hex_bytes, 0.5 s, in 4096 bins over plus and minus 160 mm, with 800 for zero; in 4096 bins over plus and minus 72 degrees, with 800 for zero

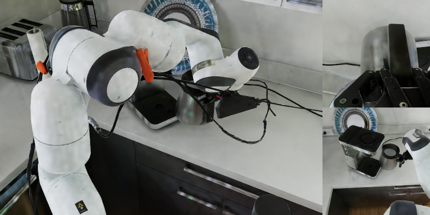R 166 742 954, -20 84 50, -92 1 -38, 30. Camera 909, 0 63 78, 100 0 0

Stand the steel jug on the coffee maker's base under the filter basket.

62F9D7920800800800FFF
